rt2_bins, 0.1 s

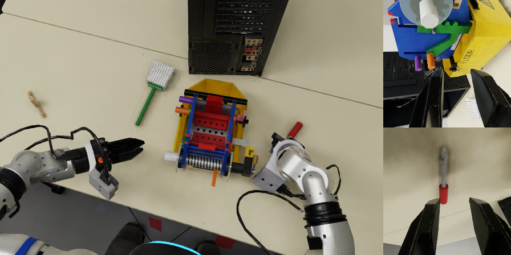R 381 -149 77, 46 2 -89, 28 94 17, 30. L 268 144 147, 57 -78 -26, -24 14 -96, 27. Camera 81 -28 942, 31 10 -95, 30 -96 0

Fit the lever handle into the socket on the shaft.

0 129 129 125 125 130 128 161 128 128 128 128 128 128 172
